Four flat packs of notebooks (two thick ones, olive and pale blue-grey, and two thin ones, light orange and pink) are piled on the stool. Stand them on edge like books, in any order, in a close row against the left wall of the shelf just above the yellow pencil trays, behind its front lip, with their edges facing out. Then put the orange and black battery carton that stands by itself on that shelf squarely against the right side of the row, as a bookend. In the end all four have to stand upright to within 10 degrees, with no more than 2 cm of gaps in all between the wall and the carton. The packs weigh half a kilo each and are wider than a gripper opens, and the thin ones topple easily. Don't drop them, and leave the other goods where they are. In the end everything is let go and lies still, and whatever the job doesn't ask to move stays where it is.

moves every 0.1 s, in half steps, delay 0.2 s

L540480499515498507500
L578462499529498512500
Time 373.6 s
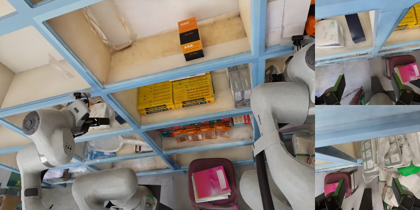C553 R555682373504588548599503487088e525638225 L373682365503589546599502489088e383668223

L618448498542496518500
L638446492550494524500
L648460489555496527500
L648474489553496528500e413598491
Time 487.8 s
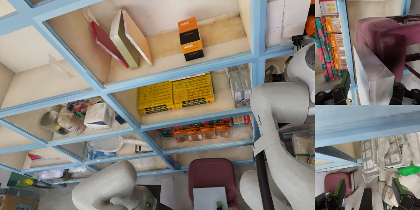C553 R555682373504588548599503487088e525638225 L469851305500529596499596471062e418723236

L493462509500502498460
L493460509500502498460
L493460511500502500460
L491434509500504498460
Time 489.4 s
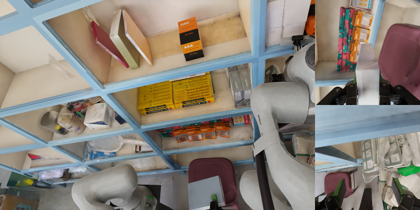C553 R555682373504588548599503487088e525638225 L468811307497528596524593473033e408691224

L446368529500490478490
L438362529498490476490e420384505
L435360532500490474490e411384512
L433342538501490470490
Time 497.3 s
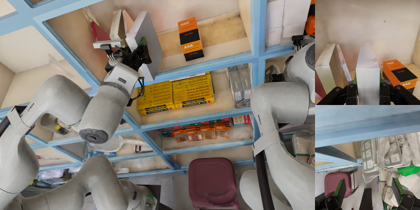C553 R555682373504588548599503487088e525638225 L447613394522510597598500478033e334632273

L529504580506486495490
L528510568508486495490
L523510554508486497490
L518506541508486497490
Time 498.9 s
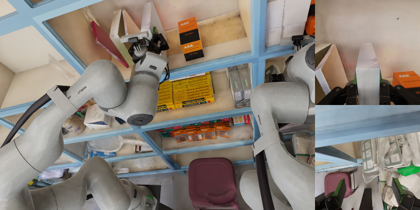C553 R555682373504588548599503487088e525638225 L452622411506499600600500494033e352619278

L497510514500492498490
L497510514500492498490
L497510514500492500490
L501510512
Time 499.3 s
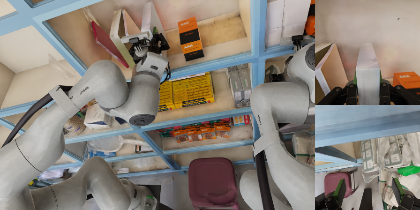C553 R555682373504588548599503487088e525638225 L452622412505498600600499495033e353619278

L501508510
L501508508
L500508504
L498508502
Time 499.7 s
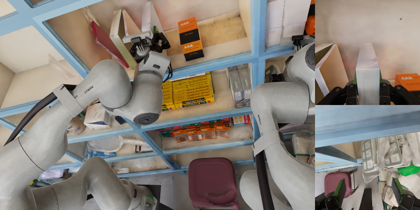C553 R555682373504588548599503487088e525638225 L452622413502497600600500498033e355618279

L498508500
L498508500
L498508498
R483478489508498499500 L500504500
R466454481516496499500 L500502500
R456442474522496496500 L500498502500500500490
R441428465528494498500 L500498502500500500514
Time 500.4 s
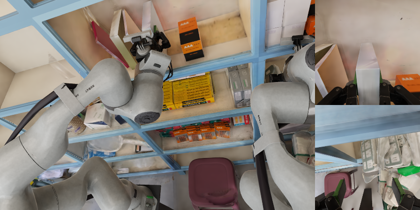C553 R555681373504587549599503487088e525640224 L452622413502497600600500498033e355618279

R432426456530494499500 L500498502500500500513
R432438452526494500500 L500498500500500500513
R430442452526494502500 L498498480500504500510
R428444452526494502500 L500494456502508500500
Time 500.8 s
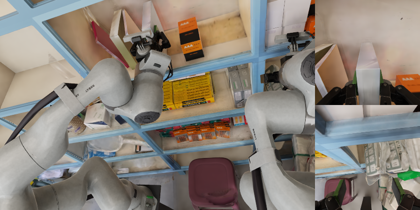C553 R550670370505580559600501491088e525648218 L451622414502497600600500498041e355618279

R432452460524496502500 L499492444504512500500
R427452464526496502500 L495492424504514500500
R423454469526496502500 L488494409504518500500
R430462476524496502500 L484496407504516500500
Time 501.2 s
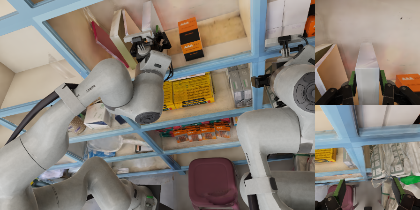C553 R541660366504572569600500494088e526661211 L452622413502497600600500498046e355618278

R424462484526496502500 L475496398502518500500
R419460495528494502500 L469496392502518502500
R430470500526496502500 L469500400500516502500
R432478508524496502500 L453496400496514502500
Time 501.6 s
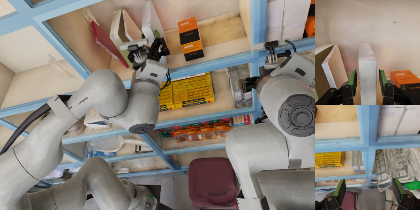C553 R532652363503563577600499496088e527669208 L452621404508495600600499492046e349622274

R435482514522496504500 L437494401490514505500
R433484518522496504500 L427490400488514505500
R449492512516498505500 L438492415492512505500
R449496516516498505500 L435494417490514503500
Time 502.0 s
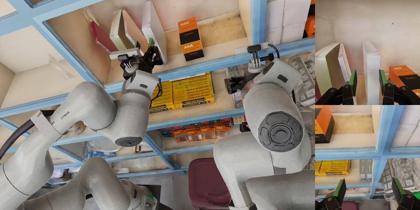C553 R522646365502554584600498499088e528672207 L447619395511497599599499489046e340629268

R448496521516498505500e520494500 L431500420488514503500
R440496527516496505500e518484504 L424500416484514505500e402624480
R450502524512496505500 L436502429488512503500e415608489
R448504531510496503500 L428500432490510503500
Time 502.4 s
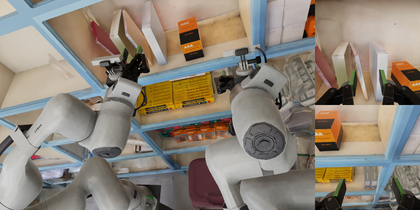C553 R514643368502545589600498499088e529672207 L437615385513503599599499487046e330641263

R447504537510496505500 L422500436488506503500
R442502543510496505500 L416498435484506505500
R451506536506498505500 L433500446486506505500
R449508539506498505500 L430492452488504505500
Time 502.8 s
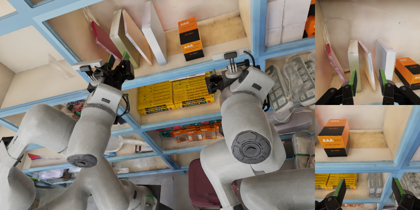C553 R508642371500538592600498501088e529670208 L427612378513509599599499488046e323651261

R445506541508498505500 L422484459486498503500
R442502545510496505500 L415478463482494506500
R455506538508498505500e484448521 L433480466486498505500
R457506540506498505500 L433478468486496503500
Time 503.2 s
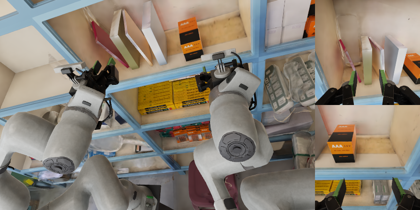C553 R501641375499534594600498502088e528665210 L417610375509515598600498491046e319657261

R457504542508500505500 L427478472486494503500
R452500546510500503500 L415476473482492504500
R463502541508502503500 L431480474486496503500
R462500543508502503500 L428478476486494503500e508516475
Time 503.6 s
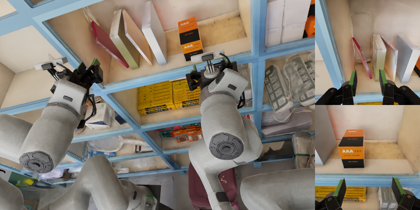C553 R494641379496529596600499504088e526659212 L407606373502522597600498498046e319659260

R458494546510502503500 L422478479484492503500e516510471
R450490547510500503500 L414476479482490504500
R457492542508500503500 L426478482484492503500
R473494534503500506500 L439480487486494503500
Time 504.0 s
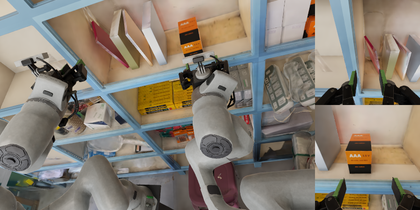C553 R489641383496523597600498504088e521654215 L396601370496529596600498505046e320659259

R484496525501500506500 L451486492486496503500
R489496517499500506500 L459490495486498503500
R491496513 L466492499486500503500
R493496511 L472494498486502503500
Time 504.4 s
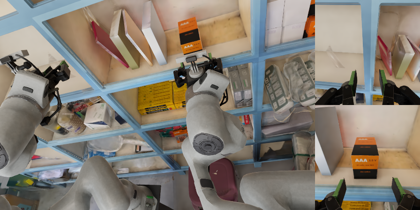C553 R485641386496520598600497504088e516651218 L386597368489533594599498513046e322658256

R495496510 L478496498488502503500
R495498510 L480498498490504503500
R497498510 L482500498490504503500
R499498508 L482500498490504503500
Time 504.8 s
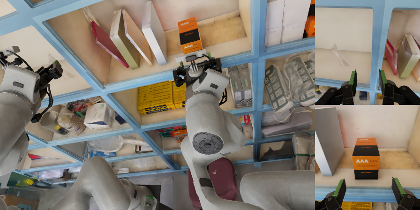C553 R484640387496521598600499505088e516650218 L381595368486536592599498516046e324656255

R500500504 L482500498490504503500
L486502499490504503500
L492504499492506503500
R500500496 L496506498492506503500
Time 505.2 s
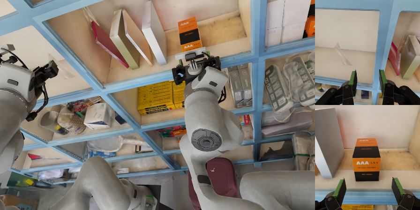C553 R484640388496521598600500504088e515649220 L378594368484538591598498518046e324655255

R500500496 L498508498494508503500
R500500496 L498508498494508503500
R502500496 L500508498494508503500
R502498496 L498508498496506502500
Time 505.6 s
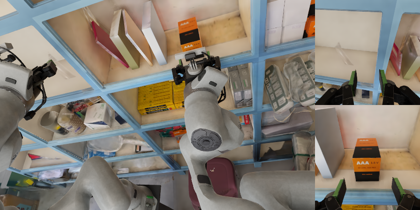C553 R484640388496521598600500504088e515648220 L378594368484539591598498518046e325655255

R502498496 L498506498
R502498496 L498504498
R502498496 L498502496
R502498496 L498502496
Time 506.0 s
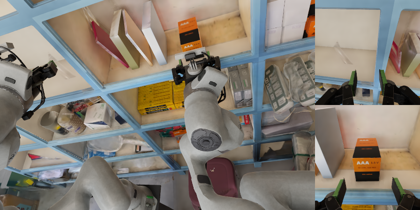C553 R484640388496521598600500504088e515648220 L378595368486541590599500516046e325655255

R502498496 L498502496
R502498496 L498502496
R502498496
R502498496
R502498496
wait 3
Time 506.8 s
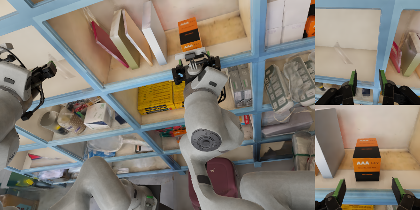C553 R484640388496521598600500504088e515649220 L377594368486541590599500516046e325655255

R502504498 L502504502
R502504500 L502504502
R502506500 L502504502
R502506500
R502506500
